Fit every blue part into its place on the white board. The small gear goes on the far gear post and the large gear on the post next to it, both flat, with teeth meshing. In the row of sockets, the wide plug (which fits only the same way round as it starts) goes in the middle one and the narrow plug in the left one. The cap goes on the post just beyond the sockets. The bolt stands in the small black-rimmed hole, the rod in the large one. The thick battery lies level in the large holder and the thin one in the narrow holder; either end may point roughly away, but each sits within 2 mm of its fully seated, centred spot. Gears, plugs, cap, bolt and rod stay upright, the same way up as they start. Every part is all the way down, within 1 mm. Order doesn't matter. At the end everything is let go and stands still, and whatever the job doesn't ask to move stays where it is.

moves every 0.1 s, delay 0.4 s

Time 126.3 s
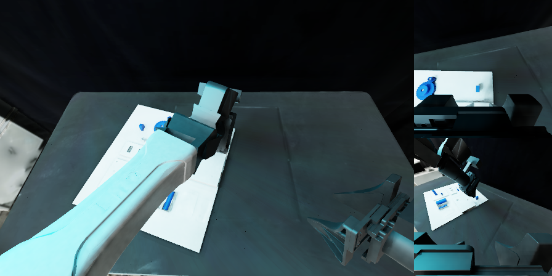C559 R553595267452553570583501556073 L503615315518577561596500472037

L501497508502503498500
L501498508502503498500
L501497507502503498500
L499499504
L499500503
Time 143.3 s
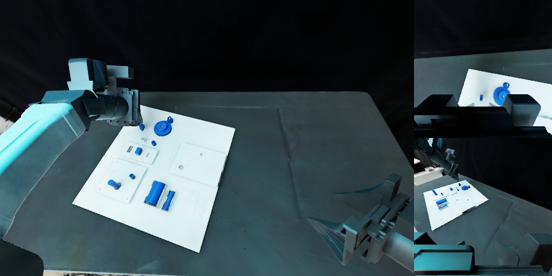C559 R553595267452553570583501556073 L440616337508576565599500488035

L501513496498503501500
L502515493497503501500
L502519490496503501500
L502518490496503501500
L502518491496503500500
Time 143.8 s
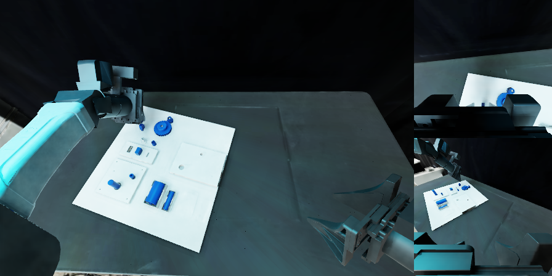C559 R553595267452553570583501556073 L440621341508575566599502486035

L502516493497503500500
L502517493497503500500
L502516492497503501500
L502515492496503501500
L501512493496503501500
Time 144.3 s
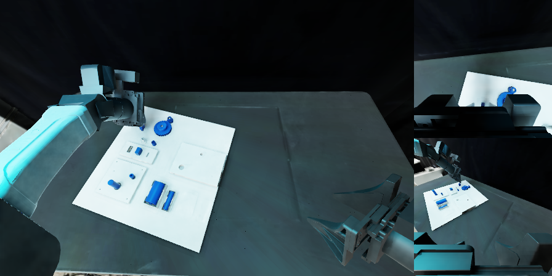C559 R553595267452553570583501556073 L440623341508575565599502486035

L502511493497503501500
L502510493497503500500
L502510493497503500500
L502510493497503500500
L502510493497503501500
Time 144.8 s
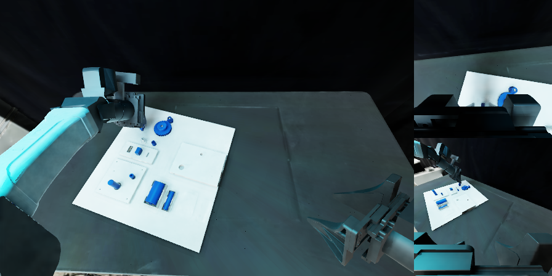C559 R553595267452553570583501556073 L440625340508575565599502486035

L502510493497503501500
L502510493497503501500
L502510493497503500500
L502510493497503500500
L502508494497502500500
L502507495498502500500
L502507495
L502507495498502500500
L502507495
L502506495
L502506495
L502505496
L502505496
L502505496
L502505496
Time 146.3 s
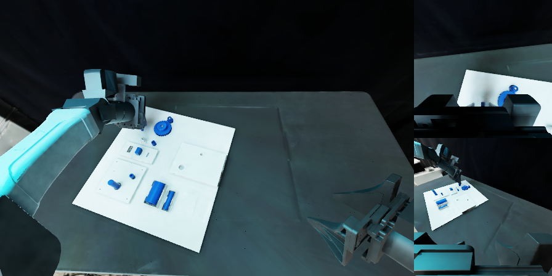C559 R553595267452553570583501556073 L440626340508576564599502485035

L502505496
L502505496
L502504497
L502501498
hold
L502500499
hold
L502499499
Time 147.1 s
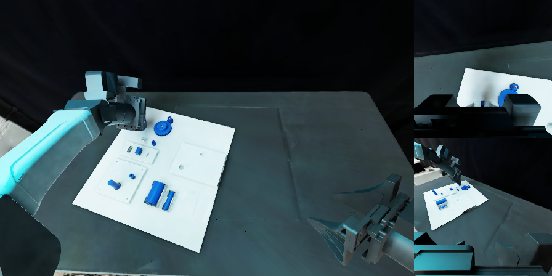C559 R553595267452553570583501556073 L440627339508577563599503485035

L502499500500501499465
L501499500500501500465
L501498500500500500480
L501498500500500500494
L500498500500500500494
L500498500500500500494
hold
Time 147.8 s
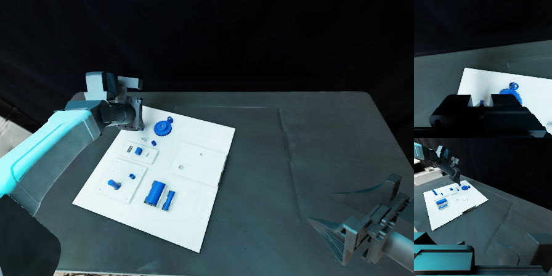C559 R553595267452553570583501556073 L440628339508577563599502484007

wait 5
L500498501
L500498501
L500498501
L500498501
L500498501
L500498501
L500498501
L500498501
L500498501
L500498501
L500498501
L500498501
L500498501
L500498502
L500498501
L500498502
L500498502
L500498502
L500498502
L499485502503500500494
L500472502505500500494
L499459505508500500494
L499445508510500500494
L497445496509502500494
L494447482507504499494
L493458479505504499494
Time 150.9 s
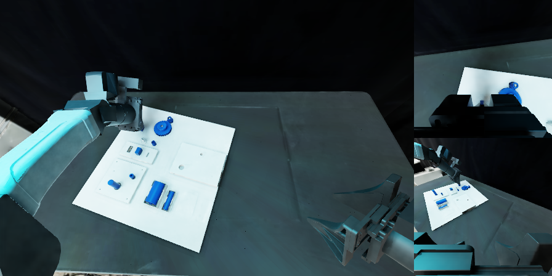C559 R553595267452553570583501556073 L440628338508578562599502484007

L489471471502505499494
L488483464500507500494
L490489466499507500494
L490489467501508500494
L490489470504508500494
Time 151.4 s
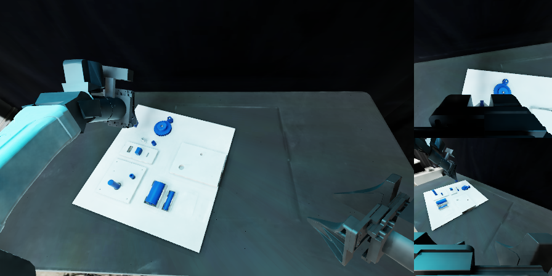C559 R553595267452553570583501556073 L439615333511576564598502481007

L492490475504507500494
L494496486503504500494
L497502493502503500494
L499507495
L498508495500501499494
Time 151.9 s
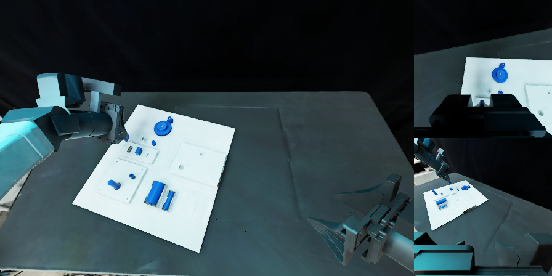C559 R553595267452553570583501556073 L435615320517578560596500473007

L498507496
L497507497
L497509497
L497511496
L497512497
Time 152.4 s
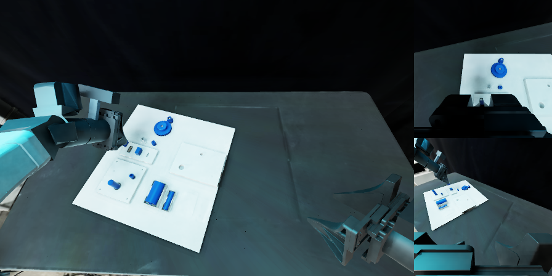C559 R553595267452553570583501556073 L434618317519578559595500469007

L497513496
L497511496
L497510496
L497508497
L497507497
